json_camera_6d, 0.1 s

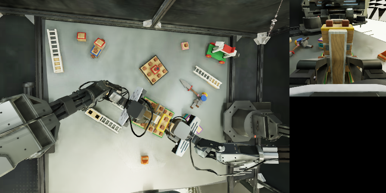R 94 117 667, -63 -28 73, -50 86 -11, 31. L 22 76 656, 75 47 47, -49 87 -9, 31. Camera 711, 24 3 -97
{"right": {"position": [0.094, 0.117, 0.667], "rotation": [0.597, 0.432, 0.676, -0.501, 0.859, -0.106], "gripper": 0.031}, "left": {"position": [0.022, 0.076, 0.656], "rotation": [0.451, 0.164, -0.877, -0.487, 0.869, -0.088], "gripper": 0.031}}

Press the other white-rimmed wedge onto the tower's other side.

{"right": {"position": [0.091, 0.119, 0.673], "rotation": [0.614, 0.425, 0.665, -0.485, 0.868, -0.108], "gripper": 0.000}, "left": {"position": [0.024, 0.079, 0.657], "rotation": [0.450, 0.162, -0.878, -0.488, 0.869, -0.089], "gripper": 0.000}}
